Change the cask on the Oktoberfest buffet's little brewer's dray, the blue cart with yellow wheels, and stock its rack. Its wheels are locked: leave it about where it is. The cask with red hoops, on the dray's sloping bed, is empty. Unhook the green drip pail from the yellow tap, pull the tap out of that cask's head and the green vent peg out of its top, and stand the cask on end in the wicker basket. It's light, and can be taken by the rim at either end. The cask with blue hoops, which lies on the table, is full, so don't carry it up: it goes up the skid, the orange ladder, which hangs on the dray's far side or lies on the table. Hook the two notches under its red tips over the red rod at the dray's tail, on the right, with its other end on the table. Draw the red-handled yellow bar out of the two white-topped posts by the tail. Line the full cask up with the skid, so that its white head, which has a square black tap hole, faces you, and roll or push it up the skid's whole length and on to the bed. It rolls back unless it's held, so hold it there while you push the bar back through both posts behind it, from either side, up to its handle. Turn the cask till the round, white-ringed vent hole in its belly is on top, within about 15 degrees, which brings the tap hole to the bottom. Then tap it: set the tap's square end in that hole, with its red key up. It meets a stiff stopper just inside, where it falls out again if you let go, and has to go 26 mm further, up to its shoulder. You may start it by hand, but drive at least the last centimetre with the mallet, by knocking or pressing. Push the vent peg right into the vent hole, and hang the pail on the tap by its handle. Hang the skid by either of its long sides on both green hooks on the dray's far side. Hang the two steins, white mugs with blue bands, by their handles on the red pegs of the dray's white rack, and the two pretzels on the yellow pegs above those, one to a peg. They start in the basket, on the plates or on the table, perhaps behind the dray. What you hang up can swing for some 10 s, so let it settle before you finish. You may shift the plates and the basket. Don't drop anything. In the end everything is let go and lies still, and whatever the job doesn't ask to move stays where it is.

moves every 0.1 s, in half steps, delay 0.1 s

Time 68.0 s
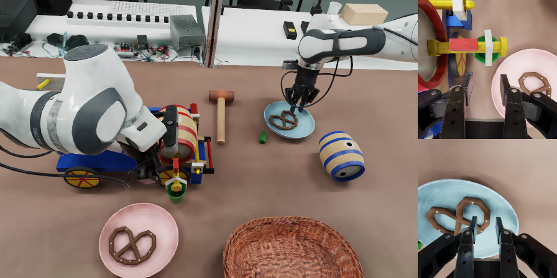C548 R607680451502597476597503523029e647568364 L485650349528596501508499400028e413515275

R504530482 L510528497
R503516486 L511536493
R503504488 L511536491502498500500
R503498488 L513532493
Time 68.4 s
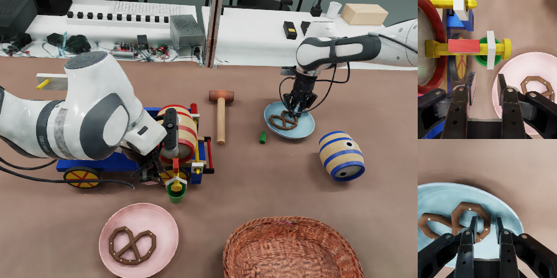C548 R607684451502597476597503523029e647569364 L486654349529596503510500401028e415515277

R503496488 L511524493
R505498488 L509520495
R505498488 L510518497
R505498488 L510518499
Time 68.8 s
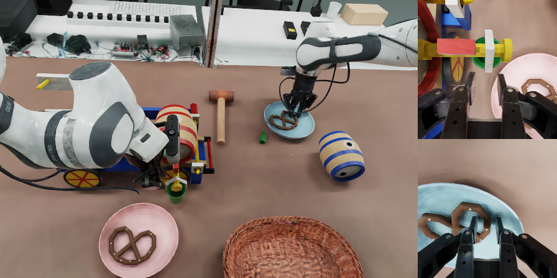C548 R607684451502597476597503523029e647569364 L487657349529596503511500401028e419516280

R505498488 L512518499
R505498488 L512518499
R505496488 L510514499
R505494488 L510508499
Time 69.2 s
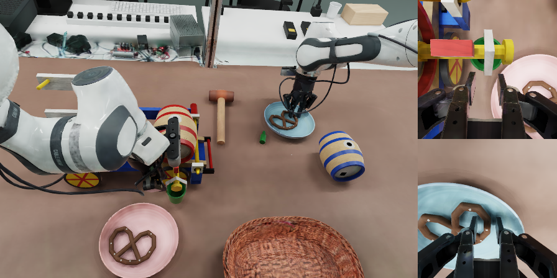C548 R607684451502597476597503522029e647569364 L487660349529596503511500401028e421516281

R505494488 L508504499
R505494490 L506500499
R505494490 L506500499
R503494490 L506500499
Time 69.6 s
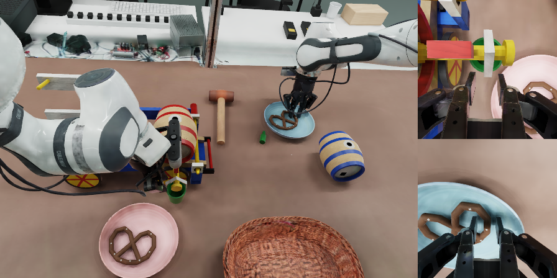C548 R607684450502597476597503522029e647569364 L488660349529596503511500401028e422516282

R503494490 L506500499
R505494490 L506500499
R505494490 L506500499
R503494490 L506500501
R503494490
R503494490
R505494490
